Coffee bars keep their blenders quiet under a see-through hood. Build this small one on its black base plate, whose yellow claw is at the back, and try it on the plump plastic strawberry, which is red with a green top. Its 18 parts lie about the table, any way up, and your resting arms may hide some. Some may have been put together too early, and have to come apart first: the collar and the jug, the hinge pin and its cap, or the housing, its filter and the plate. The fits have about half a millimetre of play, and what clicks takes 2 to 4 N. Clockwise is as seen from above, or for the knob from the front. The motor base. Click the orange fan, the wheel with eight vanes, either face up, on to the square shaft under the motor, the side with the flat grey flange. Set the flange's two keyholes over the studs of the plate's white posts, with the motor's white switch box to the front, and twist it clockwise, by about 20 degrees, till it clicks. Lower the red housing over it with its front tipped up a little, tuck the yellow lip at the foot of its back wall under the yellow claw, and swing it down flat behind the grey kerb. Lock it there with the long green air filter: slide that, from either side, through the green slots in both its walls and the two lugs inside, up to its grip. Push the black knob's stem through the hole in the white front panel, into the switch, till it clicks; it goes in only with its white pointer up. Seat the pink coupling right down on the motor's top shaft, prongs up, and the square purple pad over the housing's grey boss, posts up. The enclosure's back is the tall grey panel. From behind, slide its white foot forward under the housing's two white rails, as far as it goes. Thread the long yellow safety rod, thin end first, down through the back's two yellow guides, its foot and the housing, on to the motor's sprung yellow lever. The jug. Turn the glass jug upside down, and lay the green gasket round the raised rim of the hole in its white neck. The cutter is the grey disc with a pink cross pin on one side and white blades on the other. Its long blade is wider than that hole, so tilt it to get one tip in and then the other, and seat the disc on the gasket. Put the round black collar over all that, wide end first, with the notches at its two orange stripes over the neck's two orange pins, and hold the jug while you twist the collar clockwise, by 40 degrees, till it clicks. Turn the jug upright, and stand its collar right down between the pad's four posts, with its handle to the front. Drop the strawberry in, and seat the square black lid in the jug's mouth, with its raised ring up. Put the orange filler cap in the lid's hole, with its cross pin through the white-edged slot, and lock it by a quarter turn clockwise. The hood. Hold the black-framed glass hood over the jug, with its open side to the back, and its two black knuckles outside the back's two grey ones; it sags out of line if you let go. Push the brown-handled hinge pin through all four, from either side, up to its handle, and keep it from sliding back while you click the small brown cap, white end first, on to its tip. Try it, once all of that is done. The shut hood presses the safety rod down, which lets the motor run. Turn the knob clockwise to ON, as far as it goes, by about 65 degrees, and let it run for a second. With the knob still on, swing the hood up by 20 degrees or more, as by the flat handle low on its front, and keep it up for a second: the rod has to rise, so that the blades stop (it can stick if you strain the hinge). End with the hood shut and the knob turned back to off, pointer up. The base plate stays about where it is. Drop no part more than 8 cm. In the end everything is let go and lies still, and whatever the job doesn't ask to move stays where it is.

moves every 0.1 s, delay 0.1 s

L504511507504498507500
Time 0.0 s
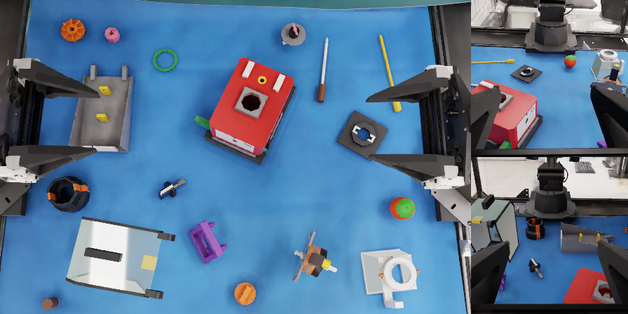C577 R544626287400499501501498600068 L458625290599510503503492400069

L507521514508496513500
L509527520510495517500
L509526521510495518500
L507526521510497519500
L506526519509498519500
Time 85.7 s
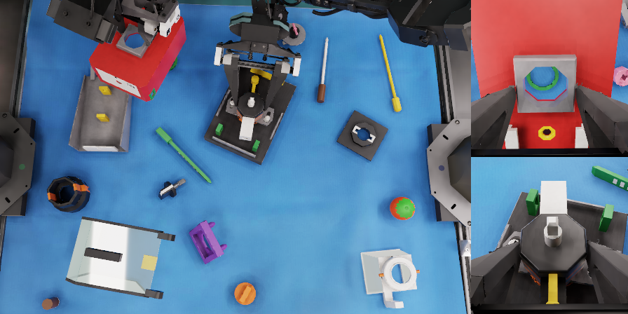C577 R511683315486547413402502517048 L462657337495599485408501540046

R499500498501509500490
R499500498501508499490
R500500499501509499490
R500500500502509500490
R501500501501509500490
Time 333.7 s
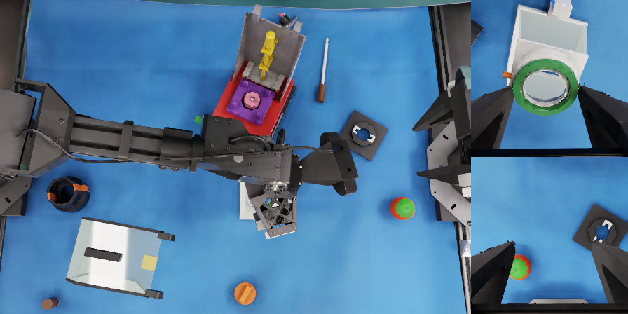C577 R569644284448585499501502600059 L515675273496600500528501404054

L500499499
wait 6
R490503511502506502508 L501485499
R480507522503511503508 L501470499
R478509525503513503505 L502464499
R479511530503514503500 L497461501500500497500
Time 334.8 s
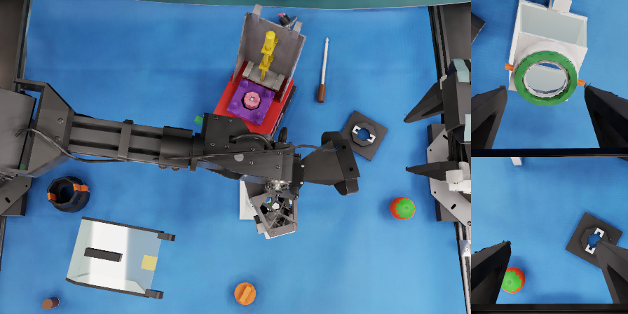C577 R564645287446584505508500600066 L514672273494600501527502404059

R479513532504514504500 L492457503500501495500
R481513532504514504500 L490455504500501493500
R483514533504513504500 L481461506500501493500
R484515535504512504500 L473466507500502493500
R485516538504513504500 L470468508500503491500
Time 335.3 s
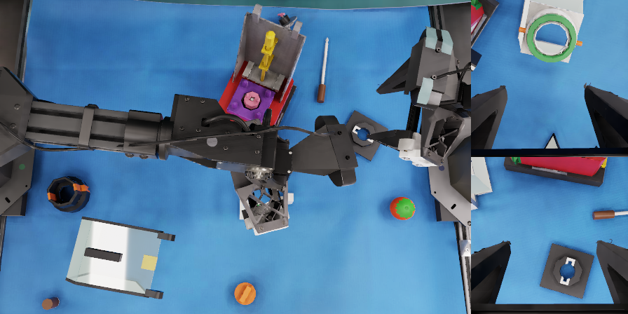C577 R555649301443579520528495596067 L509657274500600500526500404059

R488517539504513504500 L467472508501503491500
R490517539503512505500 L465477508501503491500
R491517539503512505500 L464480508501503492500
R496512526502508503500 L477487505500502495500
R498513525502507503500 L476491505500502495500
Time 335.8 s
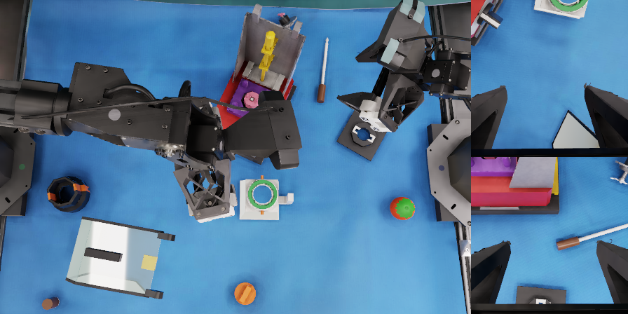C577 R548655317442574535545493589067 L495646278512599501522498403059

R498516530502508504500 L469493505500503494500
R499519538502510505500 L464491507501504493500
R501513526502507503500 L476494505501502495500
R503515524501506503500 L476496504501502496500
R504519526500506504500 L470497505501503495500
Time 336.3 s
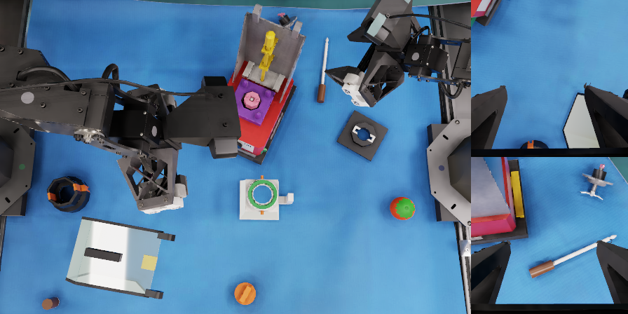C577 R546661329443570543555494583067 L482642280521598501519497402059

R506523534500508505500 L464495506501504494500
R506516524500506504500 L476497504501503496500
R508518520499504504500 L477499504501503497500
R510522522497504506500 L471499504501503496500
R514527528496507507500 L465497505501503494500
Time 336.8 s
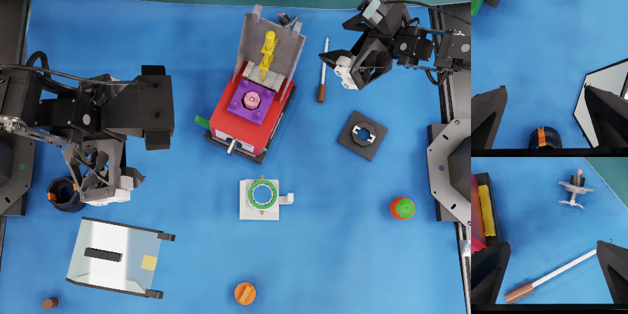C577 R546669340442566547562498579067 L468639282529596500514496401059

R511518519497505505500 L477499504501502497500
R509519515495504505500 L477504504502503497500
R508523516493504507500 L471507505502504496500
R511528521492505509500 L465507505502504494500
R499521519494505507500 L468510505502503495500
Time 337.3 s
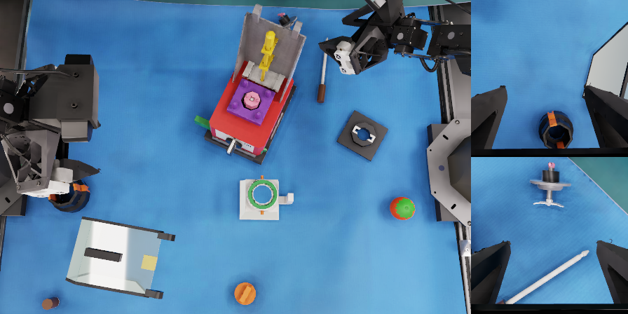C577 R549679350439564546567511573067 L454637284539592500509496401059

R487513513497503505500 L474512504502503497500
R479505509499501504500 L480513503502503498500
R479501507499500504500 L485512502502503499500
R484498505500500503500 L490510502
R486496503 L493510501501501501500
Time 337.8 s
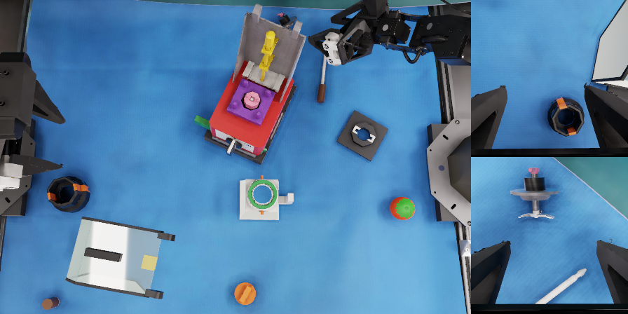C577 R545686356438564545570519569067 L442639286547588500505497400059

R487495501 L495509501501501501500
R488495500 L496509500
R489495500 L497508501501501501500
R489494501 L498508500
R490494500 L498509500501501501500
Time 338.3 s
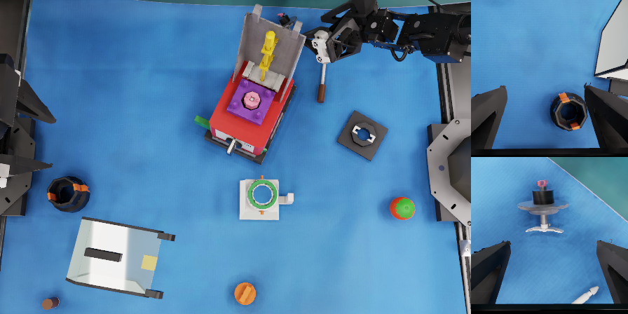C577 R540687357437563545570520569067 L438640287549587500504498400059

R492494500 L499508500
R495493500 L501507500
R497493499 L502506500501501503500
R498493499 L503505499501501503500
R498493499 L503506499501501503500
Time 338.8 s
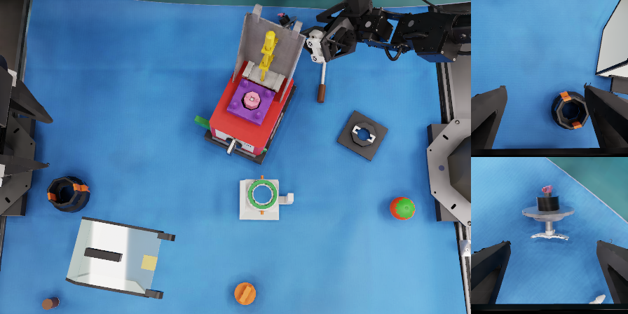C577 R539687357437563545570520569067 L437641287550586500504498400059

R498493499 L503506500501501503500
R498493499 L503506499500500503500
R498494500 L503505499
R499495500 L502503499
R500496500 L501502499
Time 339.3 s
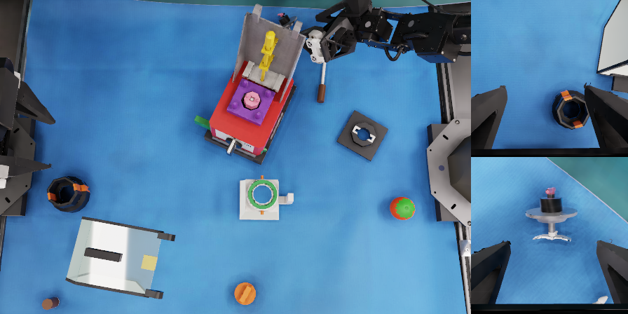C577 R538687357437563545569520569067 L438642287549587500503499400059

R499497500
hold
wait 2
R493507505499499501500
R488513509498498501500
R487516511497498501500
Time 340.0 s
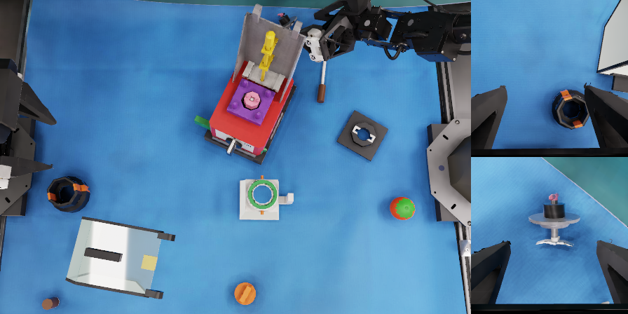C577 R536686358436562545568520570067 L438642287548588500504499400059

R489516510
R492514510499499501500
R494512509
R496510508
R499508507
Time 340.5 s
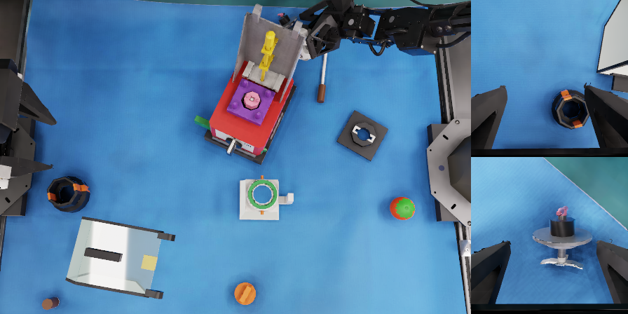C577 R531691360433562541565522572067 L438642287548588500503499400059

R499508507
R498508507
R497509507
R497508506
R499507504
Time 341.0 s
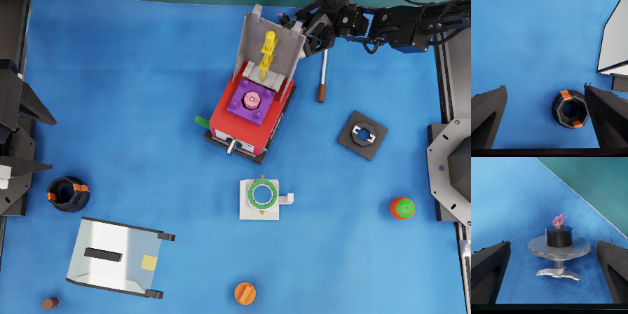C577 R529693362433562542566522572067 L438642287548588500503499400059

R501504503
R501503502
R501503502
R501503502
R502503502
R501502501
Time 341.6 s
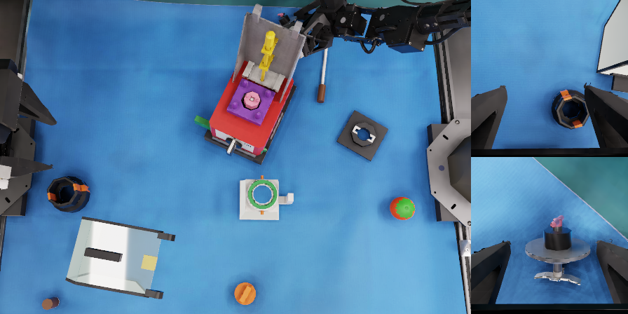C577 R529694362433562542566523572067 L438642287548588500503499400059

R501501502
R501500502
R502500501
R501500501
hold
R500500500499500500460
R500500500499500500460
R501500500500500500460
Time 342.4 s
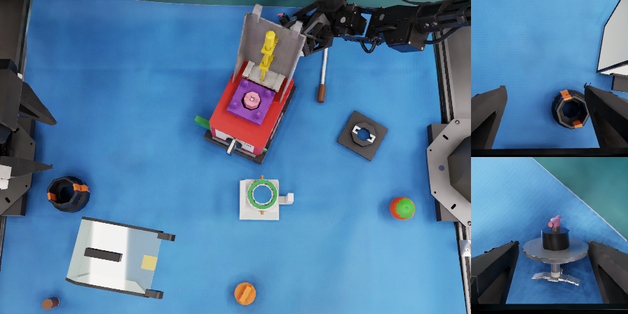C577 R529694363433562542566523572051 L438642287548588500503499400059

R500500500500500500460
R500500500500500500460
R500500500500500500460
hold
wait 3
R500483500500500501490 L518488496501505499478
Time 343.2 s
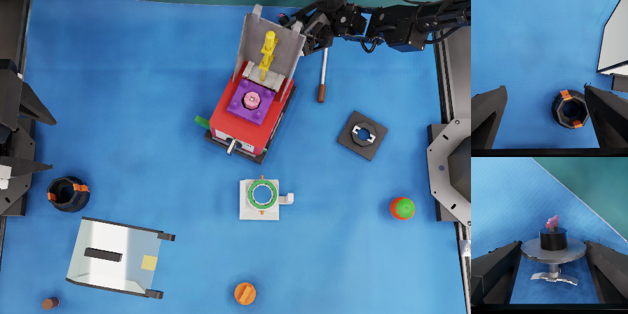C577 R529694363433562542566523572048 L438642287548588500503499400059

R500467500500499503490 L536477492502509498478
R501454499502498506490 L542475491502509498488
R502450498504496507490 L539478491501508497500
R504452496504496508490 L537480492501507497500
R504469495503497505490 L525485495501505497500
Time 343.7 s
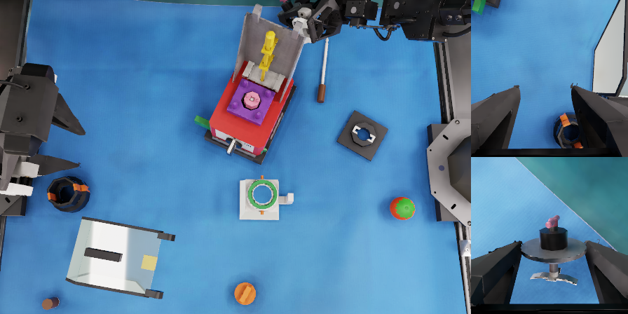C577 R529680363429557541563527573048 L452635283549587497491501400039

R506471492502496505490 L525486496501505497500
R508468488501496505490 L529485494501506497500
R510460487502495507490 L535484493501506497500
R508472490502496505490 L525487496501504497500
R511474488501496503490 L526488496501504496500
